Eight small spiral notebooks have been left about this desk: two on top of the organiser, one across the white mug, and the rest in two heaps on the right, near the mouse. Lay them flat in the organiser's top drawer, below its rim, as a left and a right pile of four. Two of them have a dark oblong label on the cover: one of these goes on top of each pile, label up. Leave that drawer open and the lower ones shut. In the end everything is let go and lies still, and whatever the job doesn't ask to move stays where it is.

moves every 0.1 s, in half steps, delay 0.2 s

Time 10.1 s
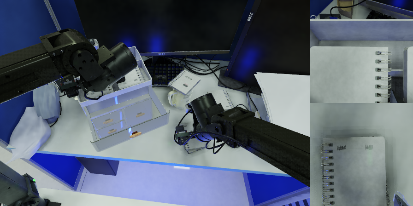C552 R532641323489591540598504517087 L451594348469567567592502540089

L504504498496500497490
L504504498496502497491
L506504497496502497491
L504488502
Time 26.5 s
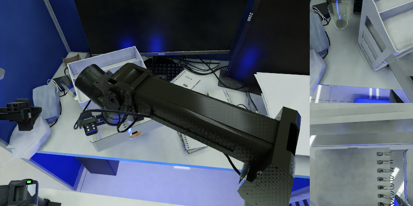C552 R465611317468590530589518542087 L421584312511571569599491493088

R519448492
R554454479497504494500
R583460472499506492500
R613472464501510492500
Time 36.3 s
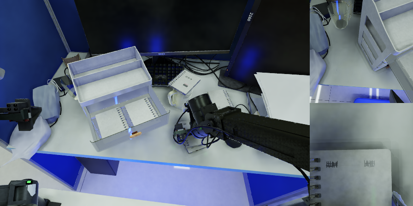C552 R532649330489591539598503519081 L421584312511571569599491493088

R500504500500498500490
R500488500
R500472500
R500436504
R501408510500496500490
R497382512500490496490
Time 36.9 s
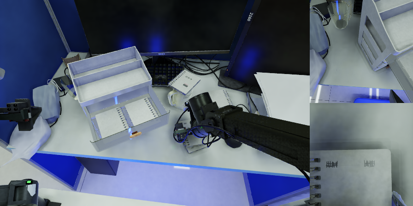C552 R532646330489591539598503519081 L421584312511571569599491493088

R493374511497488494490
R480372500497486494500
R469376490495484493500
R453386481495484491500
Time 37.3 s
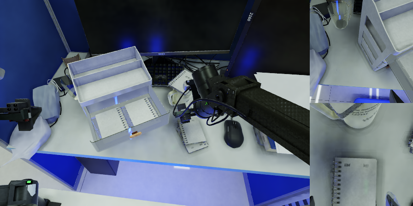C552 R530622335488590542597502523071 L421584312511571569599491493088

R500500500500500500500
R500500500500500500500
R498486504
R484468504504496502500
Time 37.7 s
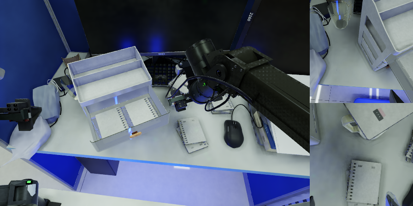C552 R526609334488590541596500529071 L421584312511571569599491493088

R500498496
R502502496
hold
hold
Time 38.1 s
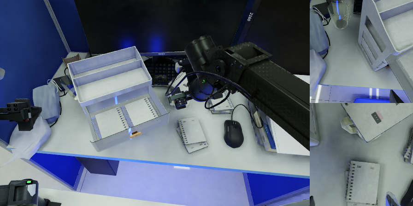C552 R524607335487590542595500530071 L421584312511571569599491493088

R510512497500500500518
R518524496500502500518
R529552490498506502509
R535572488498508504500
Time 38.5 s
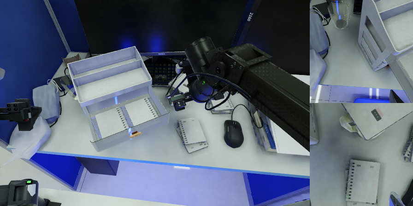C552 R525608334488590541596500530082 L421584312511571569599491493088

R532596480497510504500
R526608479498512504500
R508600479501510506500
R494584485503510506500
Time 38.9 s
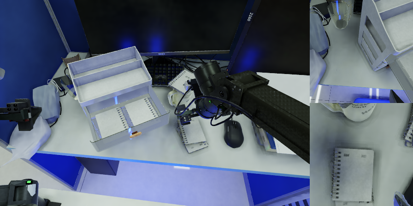C552 R533625330491592538597500523087 L421584312511571569599491493088

R488554501503506506500
R492536513502504504500
R497518512
R500508504
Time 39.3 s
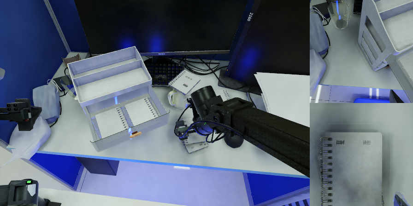C552 R532640327490592537598503519087 L421584312511571569599491493088

hold
hold
hold
R499518510
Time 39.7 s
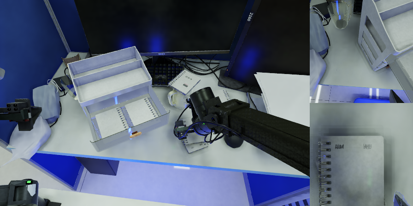C552 R532641328490592538598503518087 L421584312511571569599491493088

R496532521502500502500
R494536521
R496528517
R495520513
R497518510
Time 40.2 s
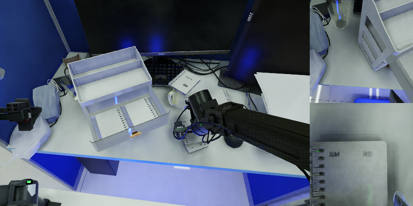C552 R532647331490592539598503517087 L421584312511571569599491493088

R497512506
R498508504
R498504502
hold
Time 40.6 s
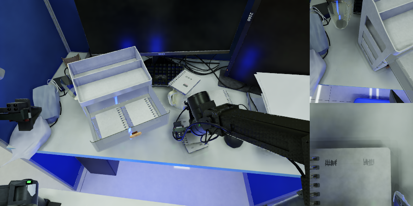C552 R532650332490591539599503517087 L421584312511571569599491493088

hold
hold
R500502498500500500483
R500500498500500500483
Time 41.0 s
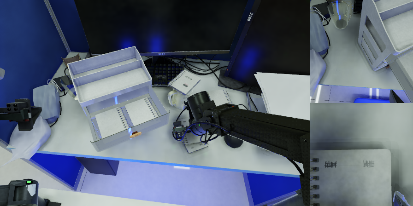C552 R532650333490591539598503517087 L421584312511571569599491493088

R500500500500500500490
R500500500500500500490
R500500500500500500490
R500494500
R500488500
R500480498
R498472500
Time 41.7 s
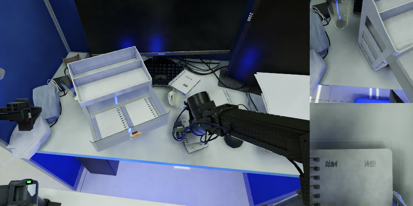C552 R532650332490592539598503517081 L421584312511571569599491493088

R498480502
R500490502
R500494500
R500494502
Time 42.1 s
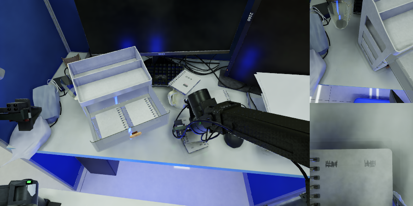C552 R531647332490592539598504518081 L421584312511571569599491493088

R500494502
R498494502
R498494502
hold
hold
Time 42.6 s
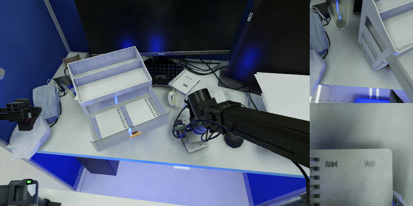C552 R531647332490592539598504518081 L421584312511571569599491493088

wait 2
R500486500
R500472502
R500442504502498498490
R502420502500494498490
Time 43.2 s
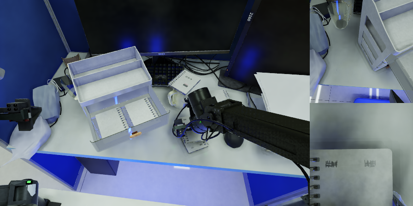C552 R531645332490592539598504518081 L421584312511571569599491493088

R498394502500490496490
R494382499499488494490
R481380492497486492490
R468382486497484492490
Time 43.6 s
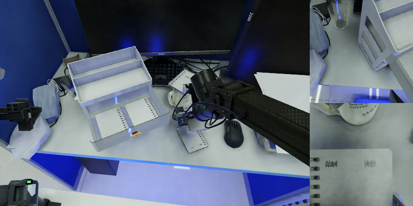C552 R530627335489591541598503521081 L421584312511571569599491493088

R453396479497486490490
R445408476497486488490
R439438477495488491490
R437462481495492493490
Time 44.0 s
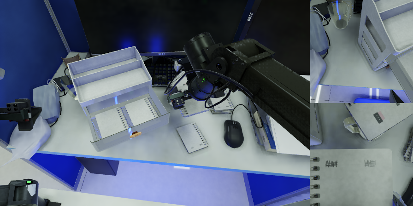C552 R522602333487590541595499532081 L421584312511571569599491493088

R417490482497494492490
R397500484499494492490
R394506487499494494490
R402508490501496494490
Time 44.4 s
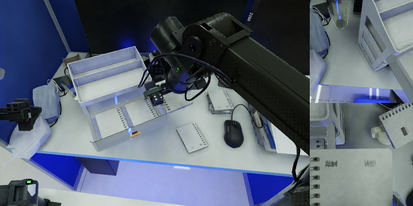C552 R506594329487591540591496540081 L421584312511571569599491493088

R431508492
R451506494
R482504500
R498504502
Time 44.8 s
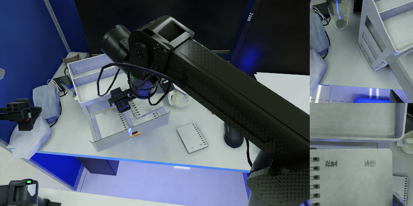C552 R487595327487591539589494545081 L421584312511571569599491493088

R506502503
R505502505
R505502505
R502504504
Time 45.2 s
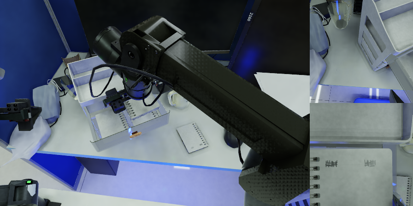C552 R486595326488591539590493544081 L421584312511571569599491493088

hold
hold
hold
R500524500
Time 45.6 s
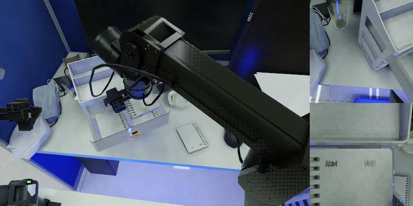C552 R486595327489591540590493543081 L421584312511571569599491493088

R500546502
R498548504
R495538505502498504490
R495530505503498506490
R494526503
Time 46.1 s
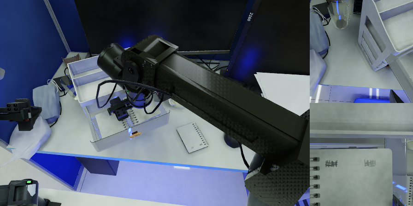C552 R487605327491592538590491543081 L421584312511571569599491493088

R494516503
R492508501
R494500501502498504514
R496496498500498502508
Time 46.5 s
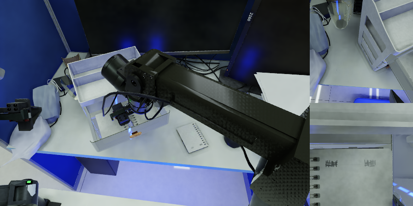C552 R487611327491592539590491542081 L421584312511571569599491493088

R498496498500498502506
R498496496
R498496498
R498496498
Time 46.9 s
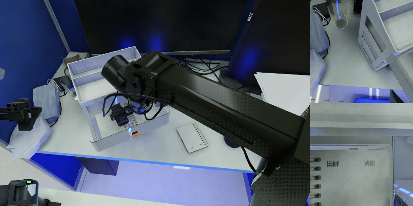C552 R487611327490591539590492542087 L421584312511571569599491493088

R498480498
R498464498
R503448494
R511448489
R539460471
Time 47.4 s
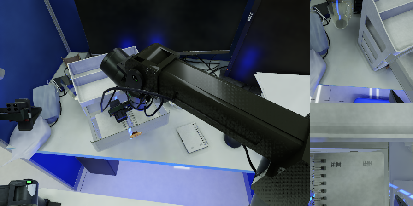C552 R486605328488591541590493542087 L421584312511571569599491493088

R561472456496500498500
R584480444496502500500
R593488438497504504500
R581514452497504504500
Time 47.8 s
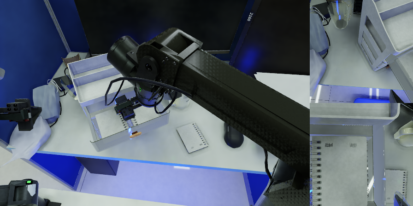C552 R495597322488591540590493542087 L421584312511571569599491493088

R565532468
R556568493497502504500
R556592509497502506500
R555608522499504508500
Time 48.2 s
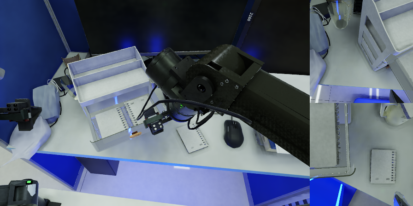C552 R511600313488591539592495540087 L421584312511571569599491493088

R552612528501502510500
R554612532501502510500
R556612532501500508500
R544596529503498508500
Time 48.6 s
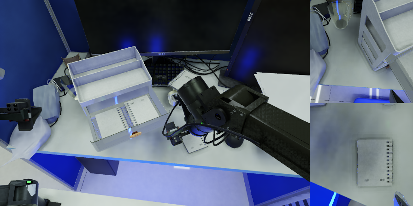C552 R524622316487592536594500535087 L421584312511571569599491493088

R530584529503498508500
R509558525503498506500
R498540520
R493518513
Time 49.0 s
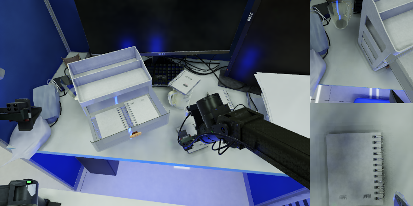C552 R534641320485592536594502533087 L421584312511571569599491493088

R497508506
R496504502
R496504500
R496504498
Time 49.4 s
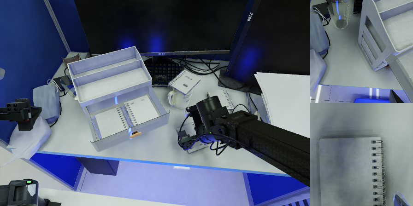C552 R534644322484591538594502533087 L421584312511571569599491493088

R496504498
R498504500
hold
hold
hold
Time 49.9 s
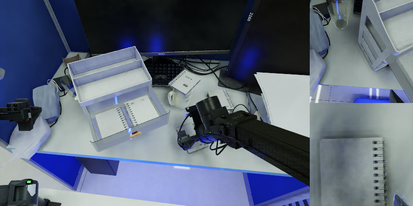C552 R533644322484591537594503534087 L421584312511571569599491493088

hold
R497516506500498500500
R494530515
R494532517
R494526517
R495520513
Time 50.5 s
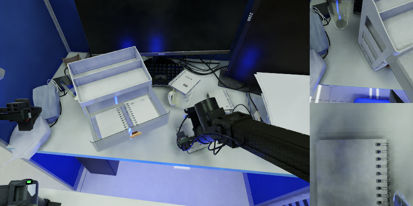C552 R533648323483592536594503535087 L421584312511571569599491493088

R497516510
R499508506
R498504504
hold
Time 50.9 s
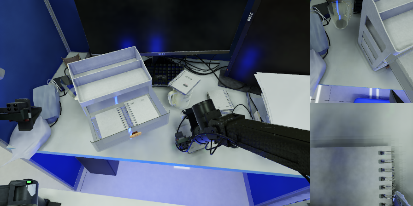C552 R532652326483591537594503535087 L421584312511571569599491493088

R500502502
R500502500500498500483
R500500500500498500483
R500500500500500500490
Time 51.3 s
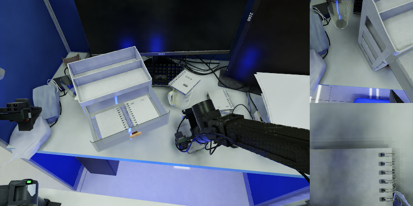C552 R532653326483591537594503535084 L421584312511571569599491493088

R500500500500500500490
R500500500500500500490
R500496500
R500492500
R500480500
R500470500
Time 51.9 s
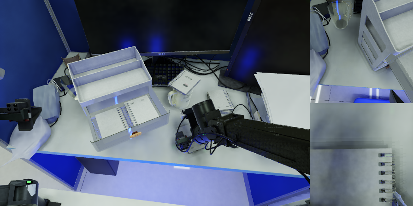C552 R532653326483591537594503535081 L421584312511571569599491493088

R498476502
R500490500
R500496500
R498494500
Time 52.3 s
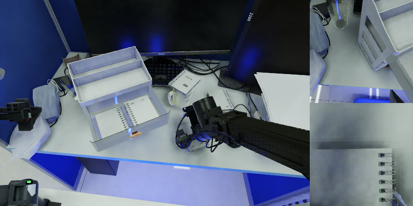C552 R532650326483591537594503535081 L421584312511571569599491493088

R498494502
R498494502
R498496502
hold
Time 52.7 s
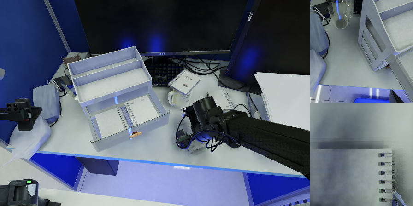C552 R532649326483592536594503535081 L421584312511571569599491493088

hold
R500484500
R500468498
R495434491500500502490
R492410483
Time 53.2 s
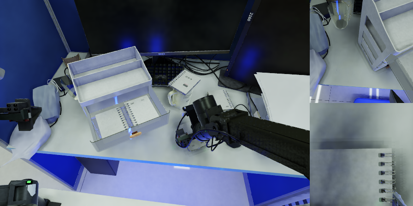C552 R532647326483591537593503536081 L421584312511571569599491493088

R486382482496498502490
R484372482494498503490
R477368491492498503490
R472370499492498503490
